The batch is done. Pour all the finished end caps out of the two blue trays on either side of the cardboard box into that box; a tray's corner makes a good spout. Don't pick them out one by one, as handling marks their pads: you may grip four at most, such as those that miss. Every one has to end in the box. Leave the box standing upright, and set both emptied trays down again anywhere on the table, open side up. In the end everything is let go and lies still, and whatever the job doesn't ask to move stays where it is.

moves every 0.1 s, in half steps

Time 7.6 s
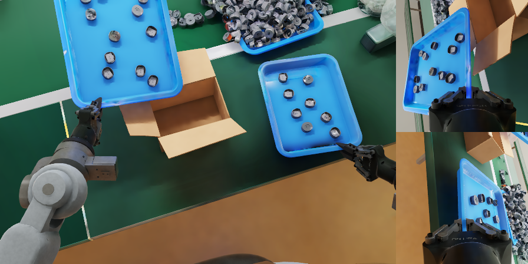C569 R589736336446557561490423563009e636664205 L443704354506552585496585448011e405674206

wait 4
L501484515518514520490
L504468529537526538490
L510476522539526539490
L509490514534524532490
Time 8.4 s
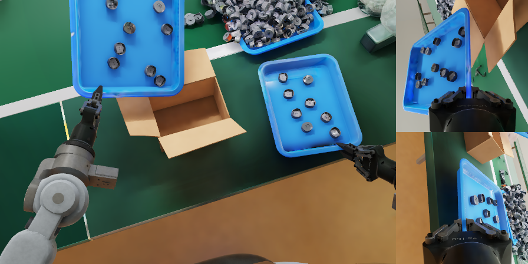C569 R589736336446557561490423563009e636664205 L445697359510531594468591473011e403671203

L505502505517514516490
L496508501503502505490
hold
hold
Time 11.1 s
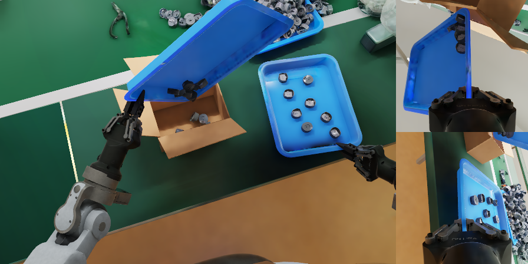C569 R589736336446557561490423563009e636664205 L471686351538479590419539543011e409677201

L510516473520498510490
L510518471520498512490e548536475
L508518483511498508490e539528478
L493512496
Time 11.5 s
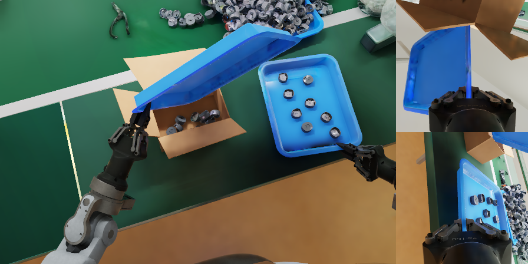C569 R589736336446557561490423563009e636664205 L473689346539472588416529547011e415682198

L491500502
L496500501
hold
hold
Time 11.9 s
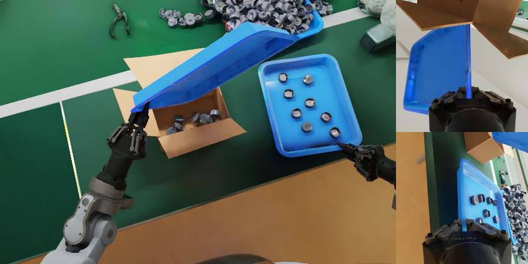C569 R589736336446557561490423563009e636664205 L473689347539472588416529546011e415681198

hold
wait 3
L497490504492496490490
L494478507485494483490
L492460498478490471490e521502459
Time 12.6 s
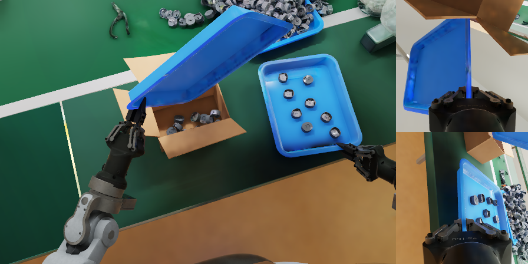C569 R589736336446557561490423563009e636664205 L470687348532477592417540539011e415680196

Re517486508 L483454494469486461490e526500446
Re518484510 L474456476468484457490
R498502498 L466456466470484457490
L455474450468486458490
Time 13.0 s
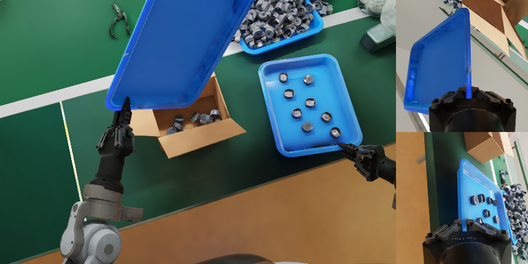C569 R589736336446558561490423563009e638662206 L461682344515494599431571515011e417676184

L449480440470486459490
R498480502502498500492 L439494430467486460490
R495462503502496498492e522472505 L433504422467486460490
R482434517507494497492e525472509 L426516415469486461490
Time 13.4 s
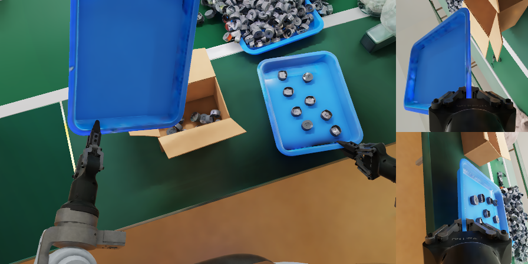C569 R588733336445557561489423562009e639660206 L448683331505513599453588491011e413663171

R468418526511492496492 L423526410469486461490
R442414541515490497492 L419540411469486463490
R428420552515490497492 L418546413471486465490
R412430561515488497492 L418562415470486467490
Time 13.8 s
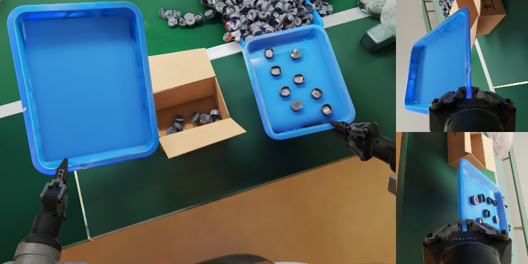C569 R577716345443553563483418554009e643660214 L430693311502537593485592464011e419644153

R405442564515488497492 L417572417472484470490
R402456565513488497492 L418584422472484470490
R400462567513488497492 L423594427472486470490
R400468569515488497492 L432608437474486470490
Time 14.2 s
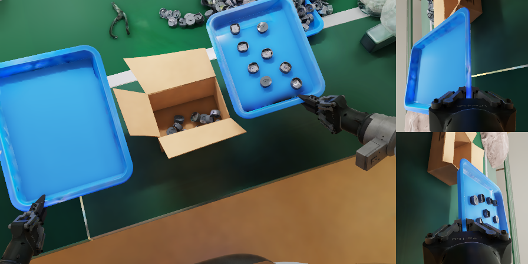C569 R557708359439548563477414545009e644668232 L415711296503555584511583445011e424638148

R403476572515488497492 L438618444474486470490e470496518
R405486572515488497492 L457616462477490475490e457506532
R405490574515490497492 L466612477482492480490
R410498569515490497492 L484592488487494485490
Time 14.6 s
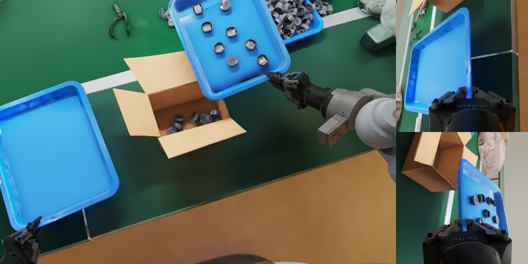C569 R540705371436544562472410535009e639677250 L408731290508565576528572436011e418639152

R419502565515490497492 L489574496489496492490
R440508551511492498492 L498544502
R457508538508494500492 L500528500
R481506521 L502512500
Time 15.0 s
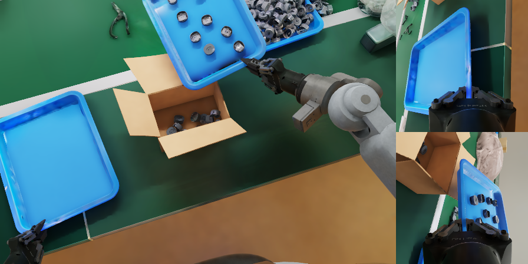C569 R526706381432540562469408525009e630683262 L407742289508568573532568434011e415643156

R496504507 L500506498
R504502503 L501504496
L501504496
L501504496
L500504498
hold
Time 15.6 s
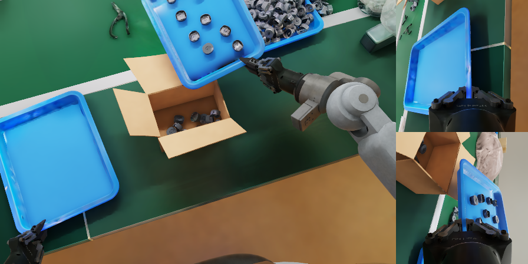C569 R526706382432539562469408524009e629684262 L406742289509567573532568434011e415643156

hold
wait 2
R496492499527496498492 L500498500500500498520
R493484494554492497492 L500496502500500498520
R490500480552490497492 L498488498500500500521
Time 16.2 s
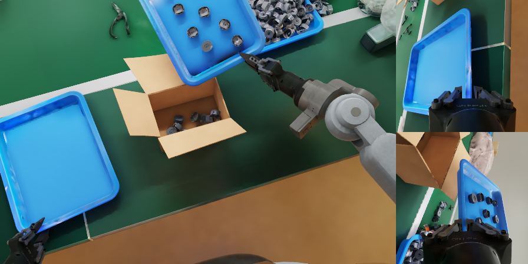C569 R526702383431526567467406503009e630684259 L407742289509567573532568434025e415643156

R494510478546492497492 L497482493502500500510
R498508489525496499492 L499486496502500500505
R501514494 L500494498
L502496502
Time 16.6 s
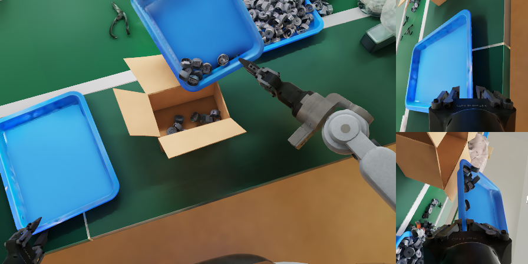C569 R525703380429513569466407483009e630684255 L406740288509567573532568434034e415642155

hold
hold
hold
hold
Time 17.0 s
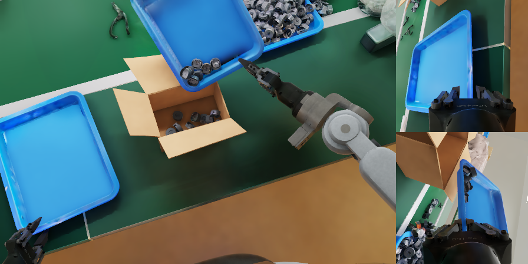C569 R525703380429514569466407483009e630684255 L406740288509567573532568434034e415642155

hold
hold
hold
R489494494513496499492 L496476479500500500511
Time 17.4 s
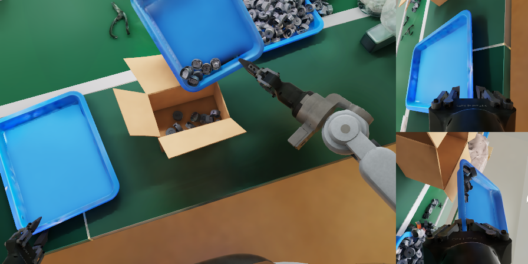C569 R525703380429514569466407483009e630684255 L406740288509567574532568434034e415642155

R480488488528490496492 L493452456500500500511
R463486484536480485492 L491436447500500500523
R454476486542474474492 L490428449500502500518
R452466484545478473492 L493440466500502500522
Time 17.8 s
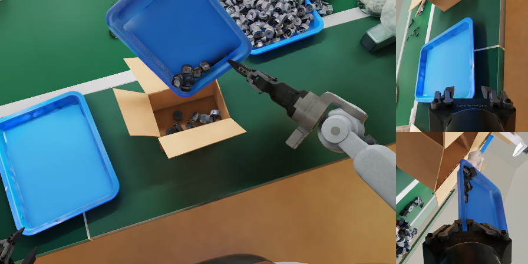C569 R517698377420504560460422452009e631683259 L404727278509567573532568434059e423632146

R456472476544484475492 L494458478500500500514
R463486464538490485492 L500478492500500500508
R473492462534494493492 L501494496
R483504464530498494492
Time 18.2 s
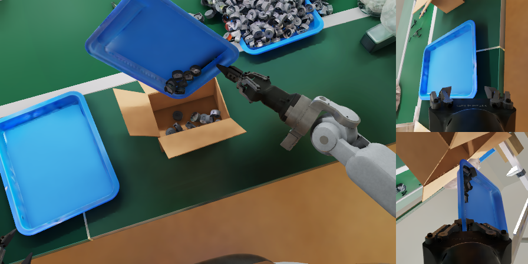C569 R511694371417496555456444430009e631682260 L403723276509567573532568434070e426629144

R490506469526498495492
R496504472523500497492
R497502477523500497492
R493502474521500496492
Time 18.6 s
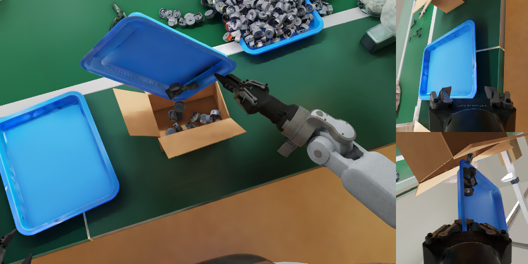C569 R510693366416488553455459420009e631683258 L403723276509567573532568434070e426629144

R495502476521500496492
R496502472523500497492
R496504472524500495492
R496506471524502495492
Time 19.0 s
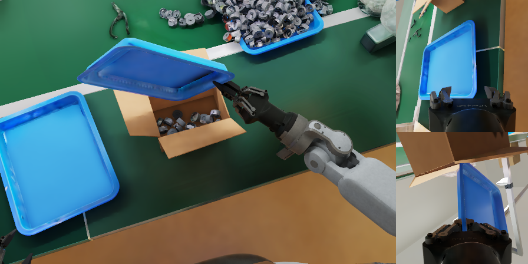C569 R509692361416482551454474415009e631684256 L403723276509567573532568434070e426629144

R496506471525502497492
R497508483513500499492
R499510496
hold
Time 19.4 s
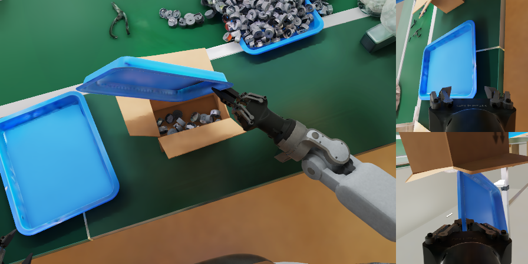C569 R508693357415478549454484413009e630684254 L403723276509567573532568434070e426629144

hold
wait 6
R504488503491504504492
R507476506480508508492
R517460497467510513492
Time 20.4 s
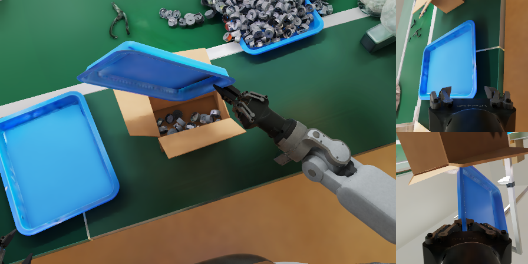C569 R510691359419481555451472418009e632683252 L403723276509567573532568434070e426629144

R529452496457512518492
R541454488455514519492
R550460484455514519492
R564474477453514519492
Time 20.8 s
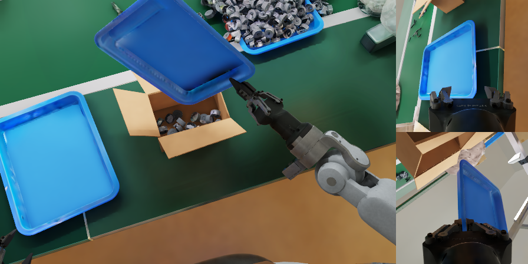C569 R520685358428492568449439439008e639676244 L403723276509567573532568434070e426629144

R572482476456514517492
R581496472456514517492
R590504470454514517492
R599518466454514517492
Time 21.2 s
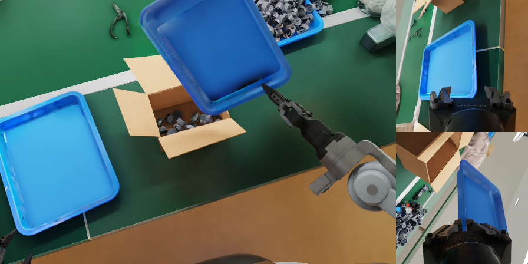C569 R538686353436508576454416471008e648662232 L403723276509567573532568434070e426629144

R602524464456514517492
R607540465454514515492
R610548464454514515492
R609560466456514515492
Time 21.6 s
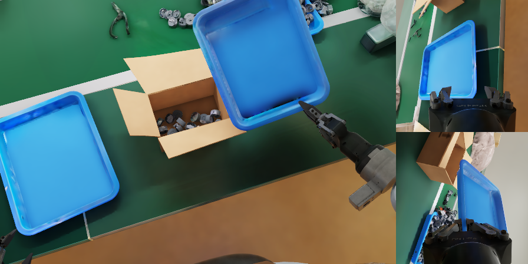C569 R558695346441527576465406506008e653646219 L403723276509567573532568434070e426629144

R609570468456514515492
R606586471458516514492
R601592474459516512492
R587604475459514512492
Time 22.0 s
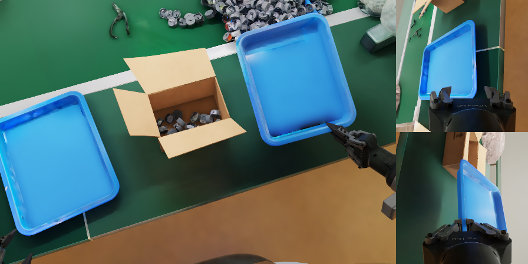C569 R575710340444542572477409535008e652640211 L403723276509567573532568434070e426629144

R579608482463512513492
R556610485467510511492
R541608490472508508492
R520586494482506506492
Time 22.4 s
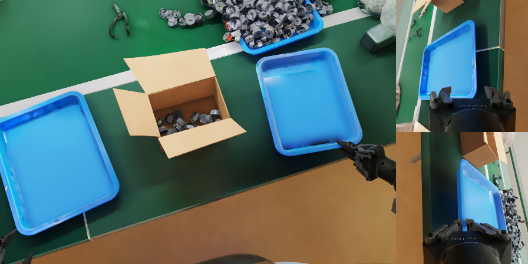C569 R587731336445553564488419557008e653642217 L403723276509567573532568434070e426629144

R511568498489504504492
R502544500495502503492
R500526502
R500510502
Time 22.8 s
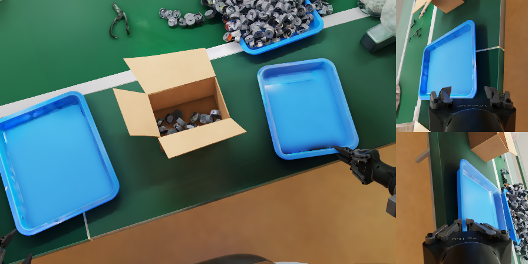C569 R589742336446556563491422561008e653646220 L403723276509567573532568434070e426629144

hold
hold
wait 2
R498498500500498500522
R498496502500500500522
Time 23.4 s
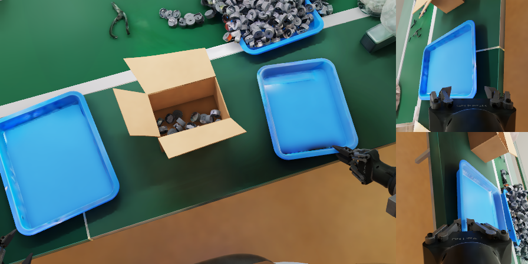C569 R588742336445555563491422561017e653646220 L403723276509567573532568434070e426629144

R504490499500500500522
R509484496500500500510
R525472477498500500515
R537458461498500500512
